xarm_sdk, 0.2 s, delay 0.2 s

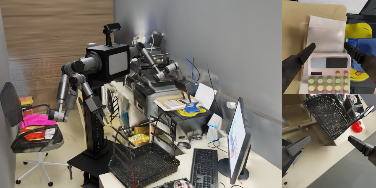R 316 -426 258, 58 0 -82, 45 -83 32, 92. L 531 292 228, 19 33 -93, 88 -48 1, 71. Camera 1286 -1482 964, -52 78 -34, 83 56 0
right.set_servo_cartesian([316.2, -426.4, 258.2, 158.6, -28.8, 39.0])
right.set_gripper_position(850)
left.set_servo_cartesian([531.2, 291.6, 227.9, 179.7, -22.1, 61.3])
left.set_gripper_position(654)

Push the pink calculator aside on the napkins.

right.set_servo_cartesian([317.5, -445.0, 253.1, 162.4, -30.7, 35.4])
left.set_servo_cartesian([526.4, 284.3, 219.8, 179.8, -22.3, 61.3])
left.set_gripper_position(642)
